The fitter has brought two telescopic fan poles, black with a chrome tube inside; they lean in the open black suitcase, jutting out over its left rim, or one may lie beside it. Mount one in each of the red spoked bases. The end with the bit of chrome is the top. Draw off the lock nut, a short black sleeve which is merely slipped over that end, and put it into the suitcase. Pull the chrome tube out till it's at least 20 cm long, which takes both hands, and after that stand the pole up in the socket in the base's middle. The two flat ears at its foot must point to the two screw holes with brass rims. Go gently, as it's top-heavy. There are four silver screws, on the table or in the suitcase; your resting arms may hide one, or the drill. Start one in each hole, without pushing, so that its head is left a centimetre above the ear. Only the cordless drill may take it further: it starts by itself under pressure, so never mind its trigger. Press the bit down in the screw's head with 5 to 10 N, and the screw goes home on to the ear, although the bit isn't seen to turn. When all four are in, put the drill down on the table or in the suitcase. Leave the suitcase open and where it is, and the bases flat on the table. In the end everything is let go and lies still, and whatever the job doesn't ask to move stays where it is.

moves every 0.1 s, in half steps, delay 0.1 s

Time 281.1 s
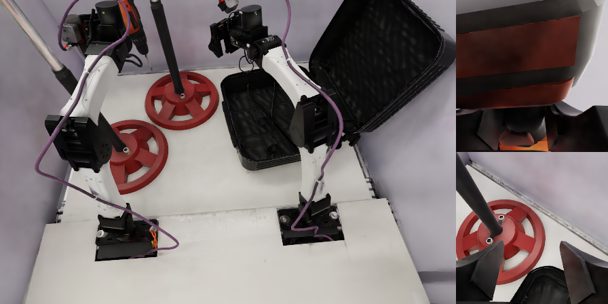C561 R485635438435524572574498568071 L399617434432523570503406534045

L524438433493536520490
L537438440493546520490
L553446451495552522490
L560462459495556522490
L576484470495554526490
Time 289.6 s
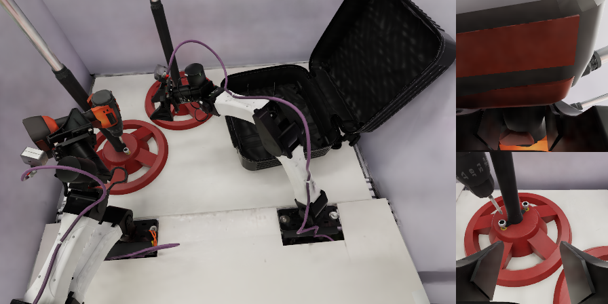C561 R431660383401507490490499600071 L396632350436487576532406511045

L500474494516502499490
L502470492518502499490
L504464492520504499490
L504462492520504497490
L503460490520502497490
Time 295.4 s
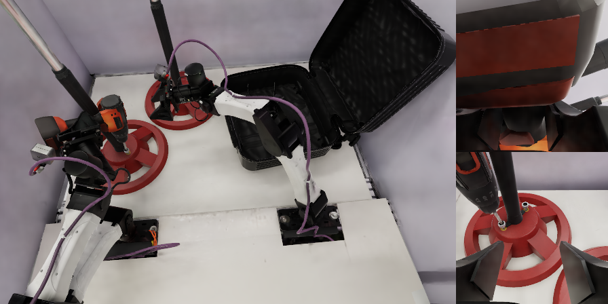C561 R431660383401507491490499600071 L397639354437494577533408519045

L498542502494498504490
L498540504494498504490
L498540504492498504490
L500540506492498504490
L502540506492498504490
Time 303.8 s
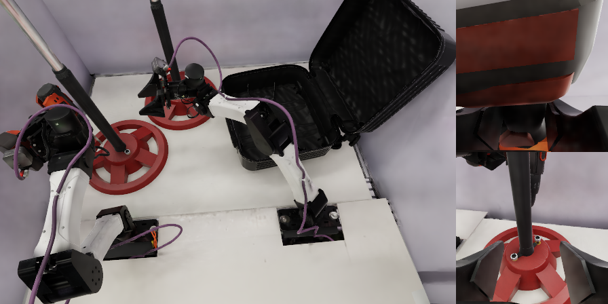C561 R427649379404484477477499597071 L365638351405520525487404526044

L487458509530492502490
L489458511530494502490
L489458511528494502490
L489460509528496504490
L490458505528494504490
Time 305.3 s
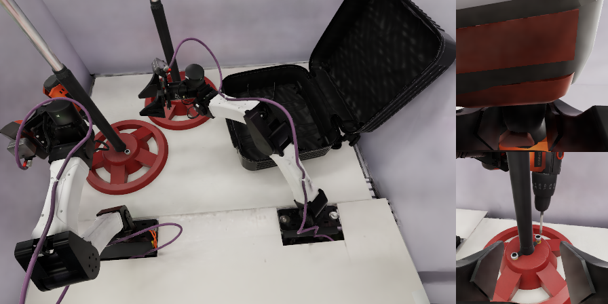C561 R427650379404485477477500597071 L365640359409523535484404522044

R500492502 L485468483522486505490
R500492502 L485468483522486505490
R500492500 L487470487520488505490
R500492500 L490472491518490505490
R500492500 L496472498518496505490
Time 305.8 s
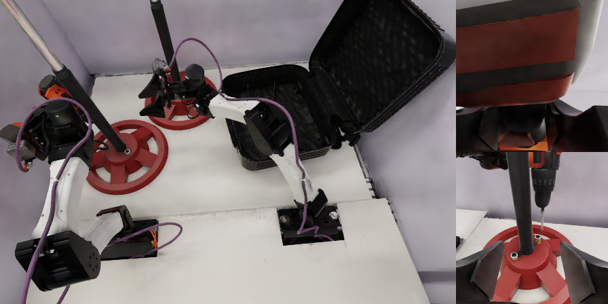C561 R427650379404485478477500597071 L364639357407522531483403519044

R502492500 L500474502516500505490
R500494500 L502474506516502505490
R502492500 L502474506516502505490
R500494500 L502472506516502505490
R500494500 L502468506518502505490
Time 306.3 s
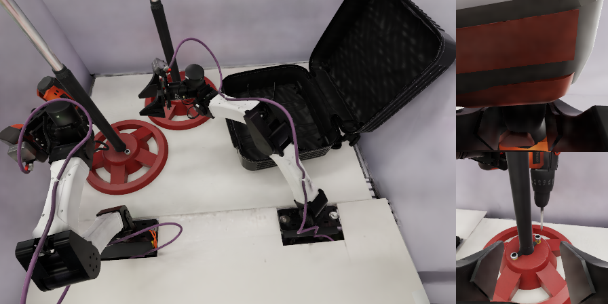C561 R427650379404485478477500597071 L363640357407522529483403519044

R500494500 L502468506518502505490
R500494500 L500468506518502505490
R500494500 L500468506516502505490
R502494500 L500468506516502505490
R500494500 L502468508516502505490
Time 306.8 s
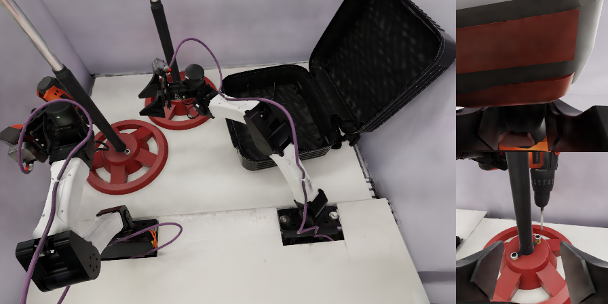C561 R427650379404485478477500597071 L363640356407521529484403518044

R500494500 L500470508516502505490
R500494500 L500470508518502505490
R500496500 L498470506518500503490
L500470508518502503490
L500470508518502503490
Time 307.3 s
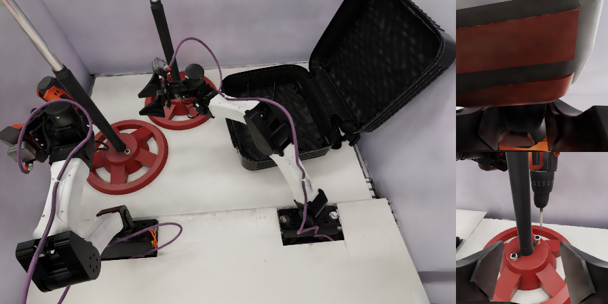C561 R427650380404484478477499597071 L363639356407521529484403519044

L500470508518502503490
L500470506518500503490
L500470506518500503490
L498470504518500503490
L498470504518498503490
L500474504516500503490
L500480502512500503490
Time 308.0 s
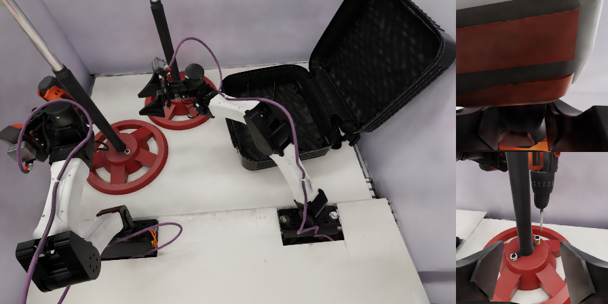C561 R427649380404484478477499597071 L364639357407521530484403519044

L500488502510500503490
L502494502508500502490
L504502502506500502490
L504508502504500500490
L502508502
L502504502
L500506504504500500490
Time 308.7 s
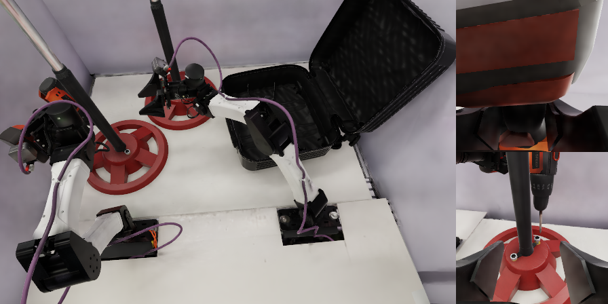C561 R427649379404484478477499597071 L364641357407522530484403519044

L498508506502500500490
L498510508500498500490
L495512510
L493514512498498500490
L493514512
L493514512
L495512512
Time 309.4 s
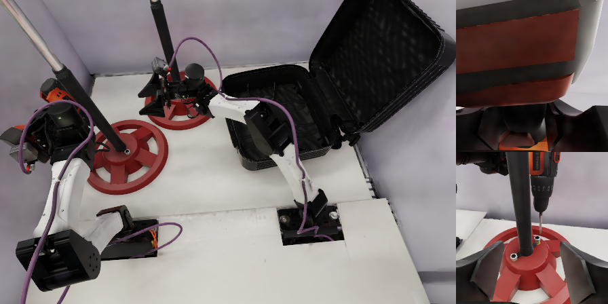C561 R427649379404484478477499597071 L364642357407522530483404520044

L495508510
L495508510
L495508510
L496506508
L498500506
L498492502506498502490
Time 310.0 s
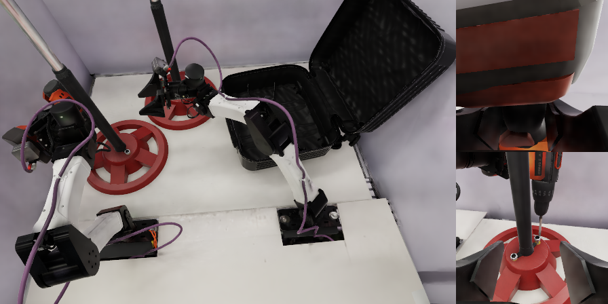C561 R427649380404484478477499597071 L363644358407524529482404523044

L498490502506498502490
L498490502506498502490
L498488500506498502490
L498486500506498502490
L500484496508500502490
L500480494510500505490
L503478490512500505490
L503476484512500505490
L505474482512500505490
L505474480512500505490
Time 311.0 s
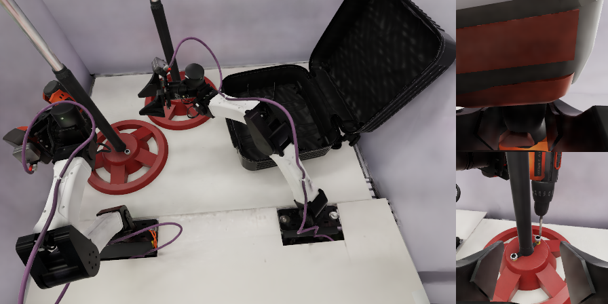C561 R427649380404484478477499597071 L363644358407523529482404522044

L505476484512500505490
L505476486510500505490
L504474492510500505490
L502472494510500505490
L500476496508500502490
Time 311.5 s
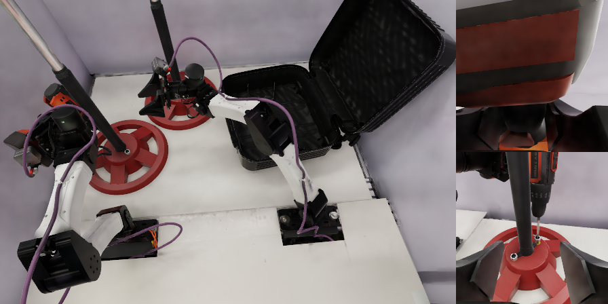C561 R427649380404484478477499597071 L364645356407523529483404522044

L500478498508500502490
L500480502506500502490
L500482504
L500484504
L500484504
L500484506
L500484506
L500484504
L500484504
L500484504
L500484504
L500484504
L500484504
L500490504502500502490
L500496504498500500490
L500504504494500500490
L500510502490500499490
L500514502488500497490
L500520504486500497490
L500520502484500497490
L500520504484500497490
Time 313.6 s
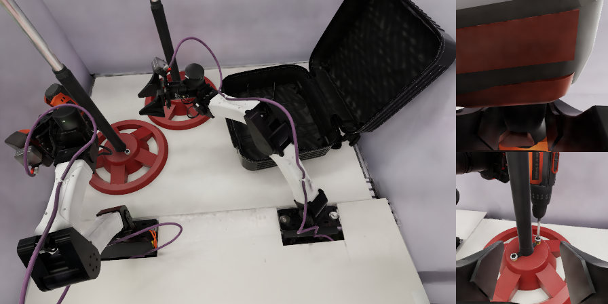C561 R427649380404484478477499597071 L364646357407524529482404522044

L500520504484502497490
L500522506482502497490
L500524506482502497490
L502522506484502497490
L502516502486502497490
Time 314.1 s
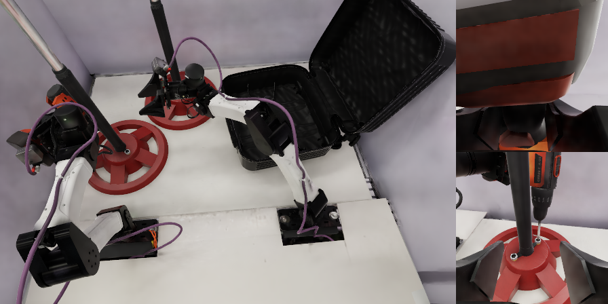C561 R427649380404484478477499597071 L363648358407525528481405524044

L502516500486502497490
L502516500486502497490
L502516500486502497490
L502516500486502497490
L502516498488502497490
L502516496488502499490
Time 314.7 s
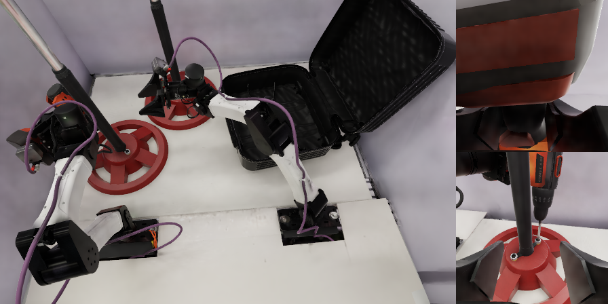C561 R427649380404484478477499597071 L363648359407526528481405525044

L502516496490502499490
L502516496490502499490
L502518496488502499490
L502520496488502499490
L502520496488502499490
L502520496490502499490
L502520496490502499490
L502520496490502499490
L502520496490502499490
L502520496490502499490
L502520496490502499490
L504520496490502499490
L502520498490502499490
L502520498490500499490
L502518500490500499490
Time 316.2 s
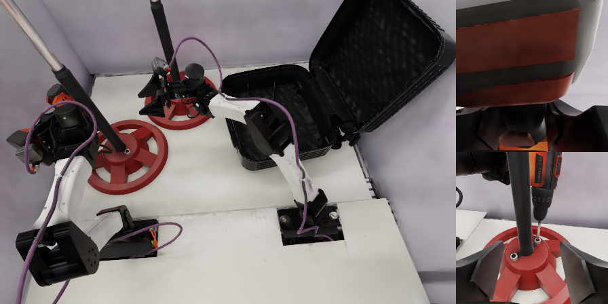C561 R427649380404484478477499597071 L363648358408526528481405525044

L502518500490500499490
L500494504500500502490
L498470508512500505490
L498464508516500505490
L495458510520500505490
L496460508520498505490
L496462506520498505490
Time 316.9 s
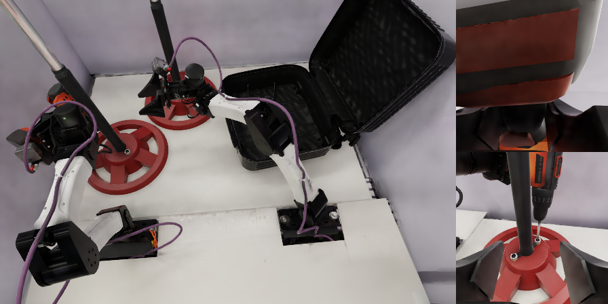C561 R427649380404484478477499597071 L363648359408526529482405527044

L496464504520496503490
L496468502518496503490
L494468502518496503490
L494468502518496503490
L496468502518496503490
L496468502518496503490
L494468502518496503490
L496468502518496503490
L496468502518496503490
L496470502518496503490
L494466504520496503490
L494462504522496503490
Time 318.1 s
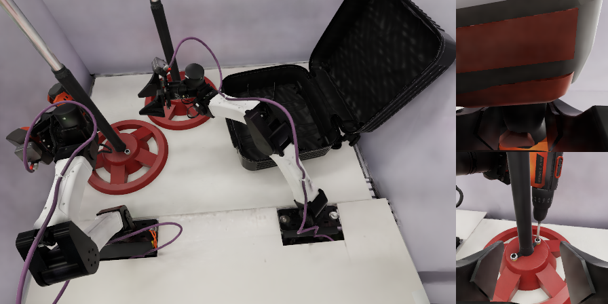C561 R427649380404484478477499597071 L363647359408525529483405527044

L494462504522496503490
L496462502522496503490
L498468502520496501490
L498476500516496501490
L496474498516496501490
L496474498516496501490
L496474498516496501490
L496474498516496501490
L496474498516496501490
L496474498516496501490
L498476500516496501490
L498476500516496501490
L498472500516496501490
L496470500518496501490
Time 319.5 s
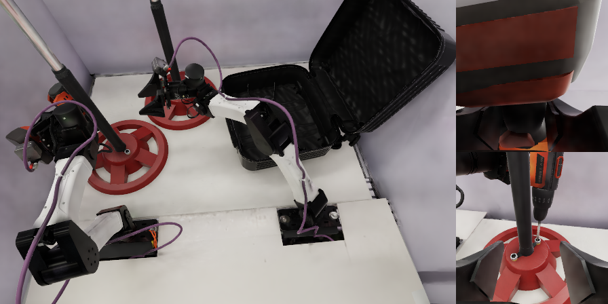C561 R427649380404484478477499597071 L363647359408525529483405528044

L498470502518498501490
L498470504518498501490
L500474504516498501490
L500478502514498501490
L498478502514498501490
L498478502514498501490
L498478502514498501490
L500478502514498501490
L500478502514500501490
L500478502514500501490
L500478504514500501490
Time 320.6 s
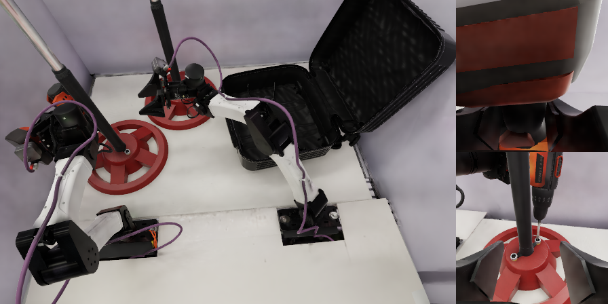C561 R427649380404484478477499597071 L363647359407524528483405527044

L500478504514500501490
L500480504512500501490
L500480502508500500490
L500480500504500500490
L500472496
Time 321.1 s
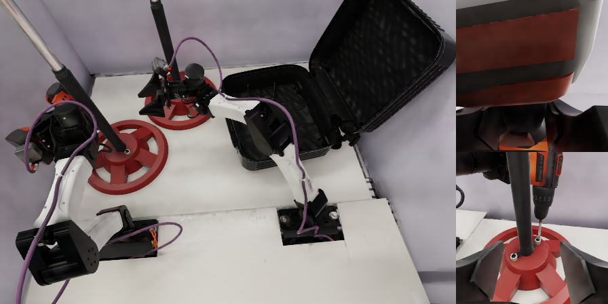C561 R427649380404484478477499597071 L363647359407525528482405525044

L498460494502500500490
L496446494506500500490
L496434492510502503490
L498436494512502503490
L498444494512502503490
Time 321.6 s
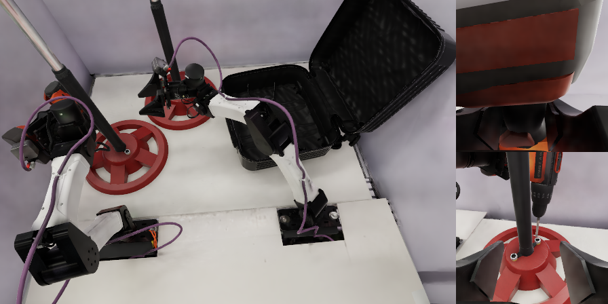C561 R427649380404484478477499597071 L363644358407526527481406527044

L500454498510502503490
L500464500510504503490
L500468500510504503490
L500470500510504503490
L502470502510504503490
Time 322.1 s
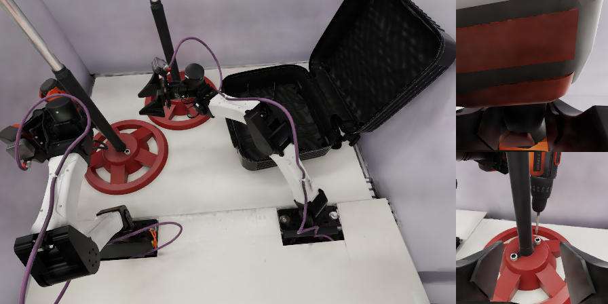C561 R427649380404484478477499597071 L362641357407526526481405526044

L502470502510504503490
L502470502510504503490
L502472504508504502490
L500478504506502502490
L500486506
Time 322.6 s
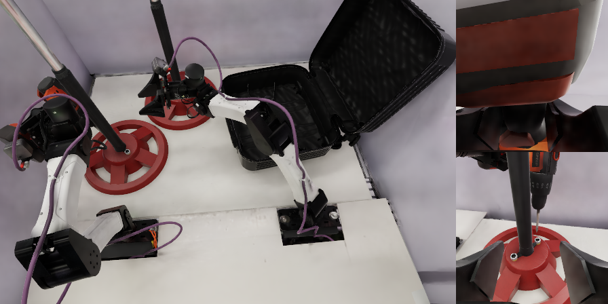C561 R427649380404484478477499597071 L363639357407525528482405524044

L500494506
L500498506
L500498506
L500496506
L500494506
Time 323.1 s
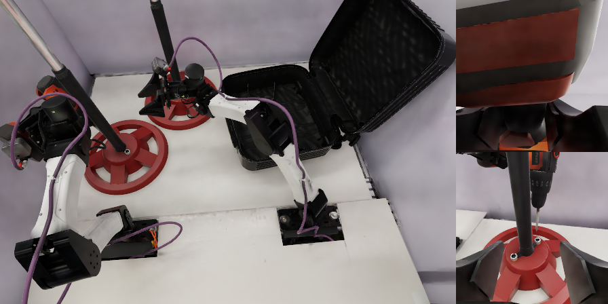C561 R427649379404484478477499597071 L363638357407525528482405525044

L500494506
R516498497500504498500 L500492498506498502490
R530496496498510498500 L499490490506496504490
R567492490496522496500 L500484470506490508490
R593480485498534496500 L501478450503484510490
R629470483500546494500 L502472426503478514490
R649460489502558494500 L501472406503472516490
R663464491502564492500 L504480398501474514490
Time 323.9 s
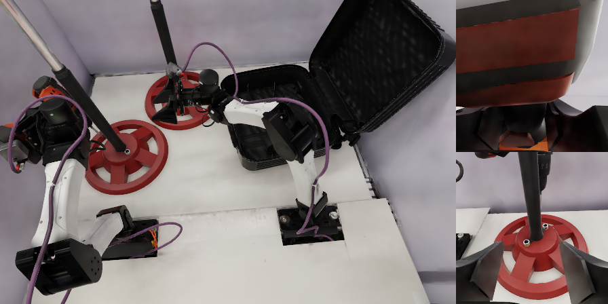C561 R442648373401489491490506599071 L364634352406521526485404523044

R665476493499568488500 L508492398497478514490
R662494497495570484500 L519504411493492512490
R662510501491572479500 L530510428489504511490
R664522501487572477500 L545514454487522509490
R668530502483572475500 L553514477485534511490
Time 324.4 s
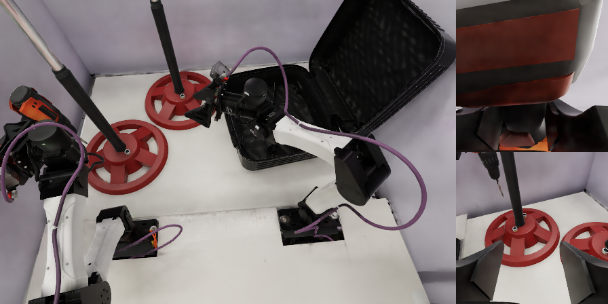C561 R473634366405490528528503596071 L367624331402509519493401513044

R670538500480570473500 L560522509481546511490
R670544498478570473500 L566530534477552513490
R671552496476570471500 L569532562475556515490
R673558496472570470500 L573532584473560518490
R673560496470570468500 L576526599475558521490
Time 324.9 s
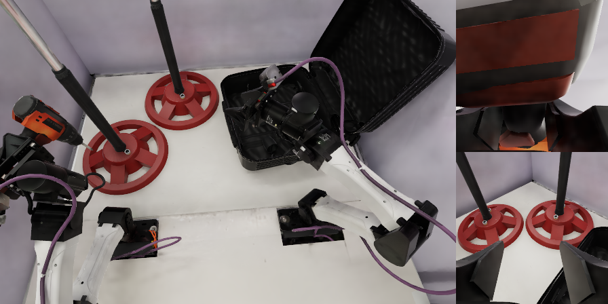C561 R501626361421493561560504580071 L376619321407502537501400507044

R675552496470570468500 L582516603479558521490
R659534491474564472500 L590514607481560523490
R645528488475558475500 L596516610479560523490
R607534492477542479500 L606522614476560527490
R578534494479532481500 L617524621474564529490
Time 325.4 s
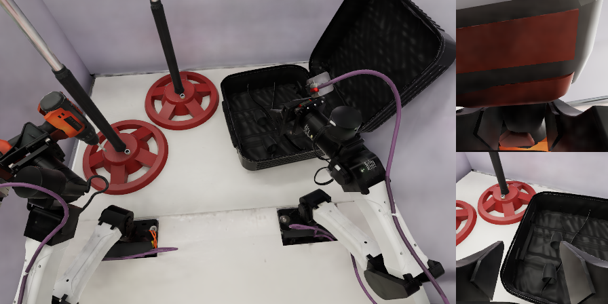C561 R534626358455506589590502544071 L385618329420500560511401513044

R540532500483516485500 L629526620474568531490
R516526503489506489500 L636526612476570531490
R504516508492502492500 L639538594472570532490
R499510510494500494500 L642550580470568534490
R499508512496500494500 L643572558462568542490
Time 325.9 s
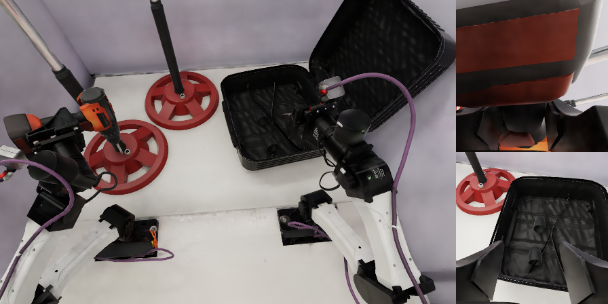C561 R542629357465514593594500535071 L399620342439501579527406521044

R499506514496500496500 L644594544453566549490
R499506514 L642614534445564555490
R497504512 L639626528443560559490
R498502508 L633634528439558559490
R496496502 L625632525439556555490
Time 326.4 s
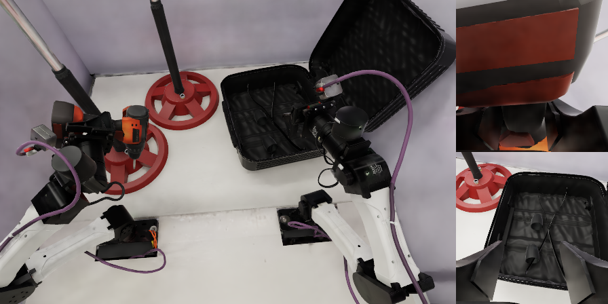C561 R542631359467517593594499534071 L419631347467510594554420527044

R496492498 L613626525437552546490
R498492498 L605616520438550536490
R496494498 L593610519436546528490
R498496500 L583606517436542524490
L575604512435538522490
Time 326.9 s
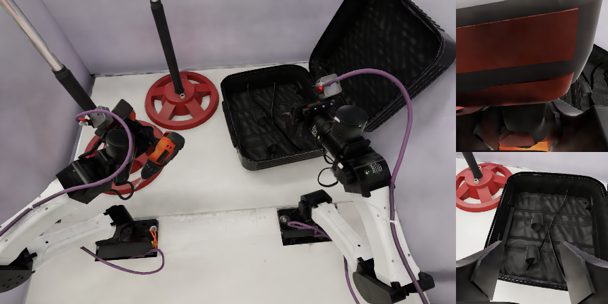C561 R542631359467517593594499534071 L438650352488538592580449532044

L574604510435540522490
L572608502435540522490
L568610498434540524490
L563614488432540526490
L559616479430540526490
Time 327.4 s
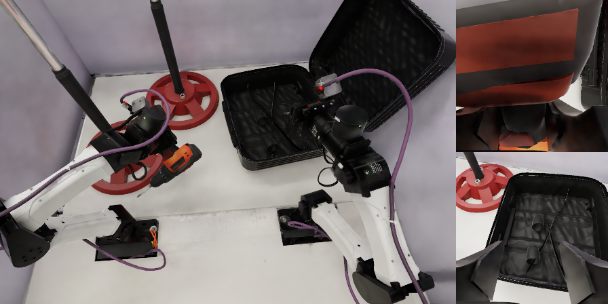C561 R542630359466517592594499535071 L453669358499573569591472531044

L552620467428538528490
L545622456426538530490
L533626444424536532490
L526626431422536532490
L510618422426532530490
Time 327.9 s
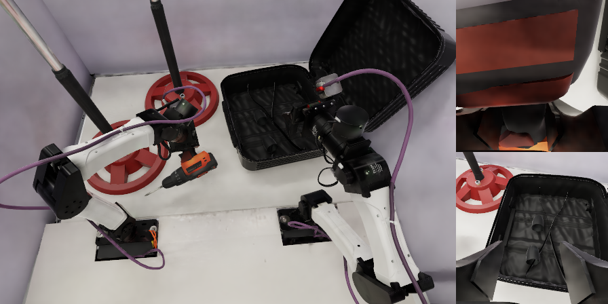C561 R542630359466516593594499535071 L468687362500591541597489522044

L499610414428530530490
L479576411440524527490
L465546410451520523490
L453524409459518522490
L451514411463516520490
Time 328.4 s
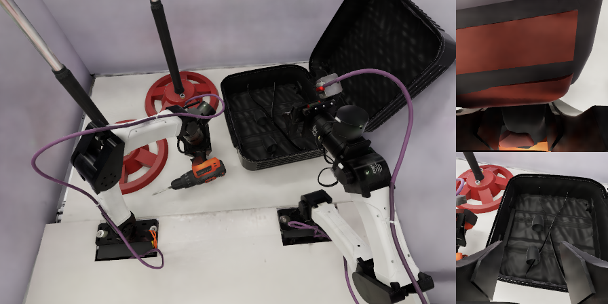C561 R542630359466516593594499535071 L475702363499597524599497516044

L449514411465514522490
L447516411465514522490
L447516413465512522490
L447514419467510522490
L446514427471506522490
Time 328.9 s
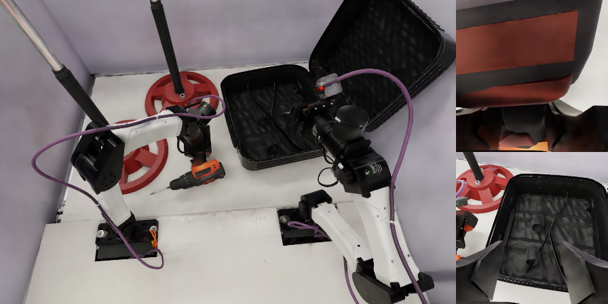C561 R542630359466516593594499535071 L476702362499598522599498512044

L448512437475502521490
L453510445479500519490
L460504456481498515490
L470498466487498511490
L477494477489498509490
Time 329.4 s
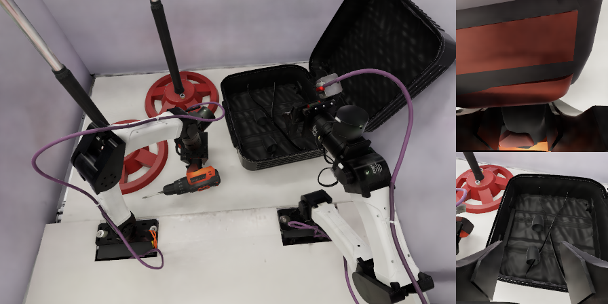C561 R542630359466516593594499535071 L472704355494599512600505509044

L483496483494498506490
L487500487494498506490
L490502491496498504490
L494504496
hold
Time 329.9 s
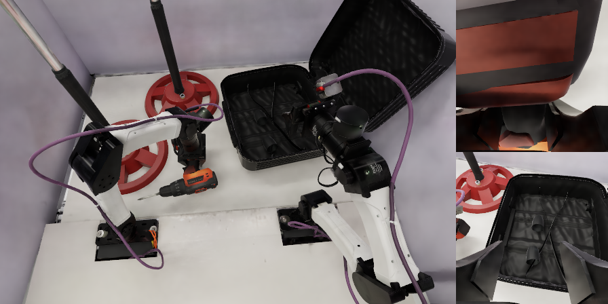C561 R542630359466516593594499535071 L470703353492599510599508508044

hold
L502518502498500502490
L506532502494500502490
L508546504
L506556502494500504490
L506556504494500504490
L506556504
L506552504
L508550506
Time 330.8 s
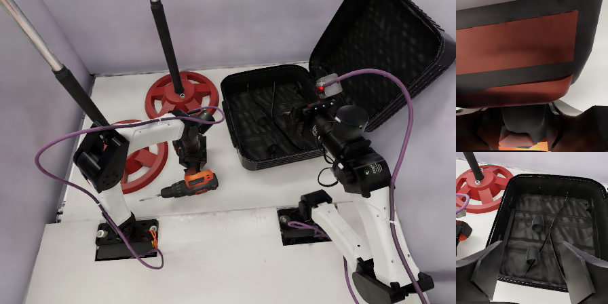C561 R542630359466516593594499535071 L470707353491599508599508508044

L506546504
L504546502
L502544502
L502546500
L502542500
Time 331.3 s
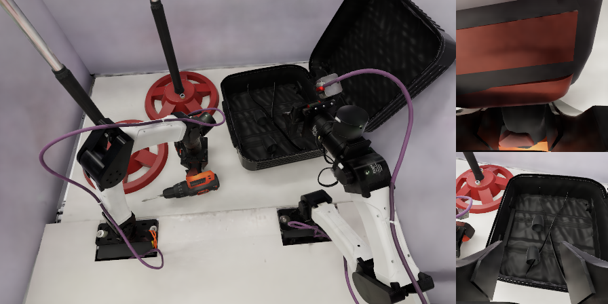C561 R542630359466516593594499535071 L471710354491599509599508508044

L502542500
L502540500
L502536500
L500534498
L498532498
